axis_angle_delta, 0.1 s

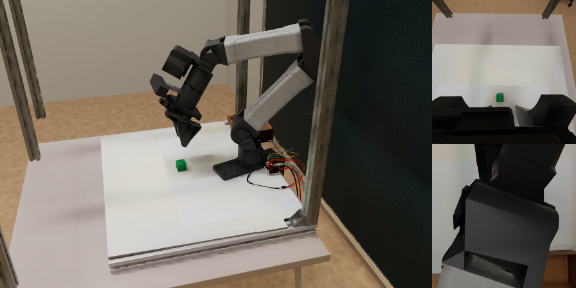R 86 158 91, 11 50 -86, 98 -22 0, 56. Camera -852 577 655, 76 -42 -50, -49 -87 -1

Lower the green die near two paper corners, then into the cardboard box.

position: -1.0 -0.4 -2.0; rotation: -0.89 0.27 0.36 4.2
